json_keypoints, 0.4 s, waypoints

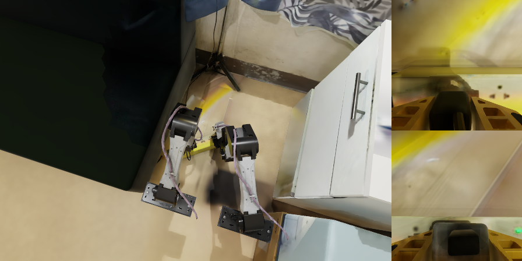R 391 34 73, 52 35 -78, 60 -80 3, 36. L 285 192 88, 20 15 -97, 58 -81 0, 31. Camera 23 61 1321, 27 8 -96, 29 -96 1
{"right": {"points": [328.7, -7.9, 166.0, 374.4, 56.9, 71.7, 407.8, 11.9, 73.7]}, "left": {"points": [260.5, 174.5, 204.6, 299.2, 171.5, 88.3, 269.9, 212.7, 88.5]}}

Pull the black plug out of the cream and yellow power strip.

{"right": {"points": [334.8, -13.2, 165.1, 385.7, 47.6, 72.6, 409.7, 13.0, 72.6]}, "left": {"points": [265.1, 185.5, 224.5, 299.0, 189.5, 108.0, 278.0, 218.5, 108.4]}}
